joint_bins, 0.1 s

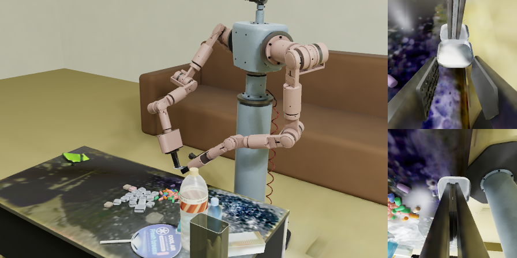R joints -54 92 54 -43 41 76 74, 401 -75 68, -15 32 -94, -80 -59 -7, 0. L joints -80 -98 144 -74 19 23 -7, 368 -31 57, 46 -63 -63, -81 -59 -1, 34. Camera 939 1679 943, -32 -88 -34, -94 34 0

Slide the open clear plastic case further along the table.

128 127 128 123 128 131 131 0 128 128 128 128 128 128 128 91
